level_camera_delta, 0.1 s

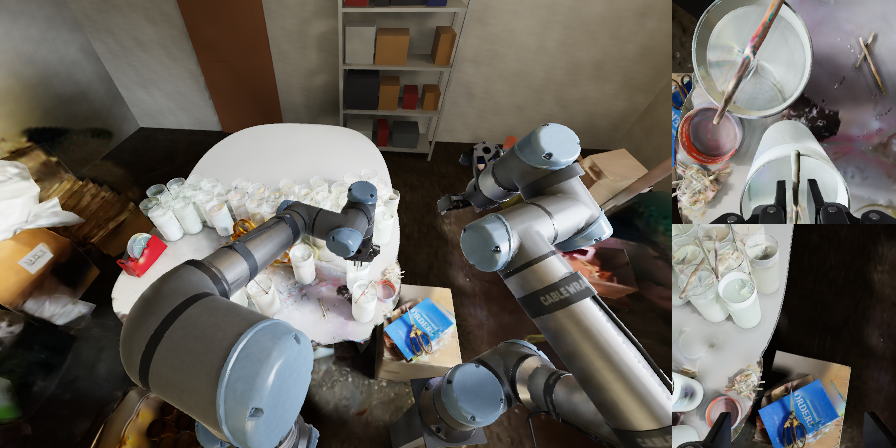R 313 506 509, -4 89 45, 100 0 9, 88. L 56 750 517, 0 100 2, -99 0 13, 18. Camera 925, -2 73 68, 100 2 0

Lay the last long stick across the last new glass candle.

L500478501500500500500
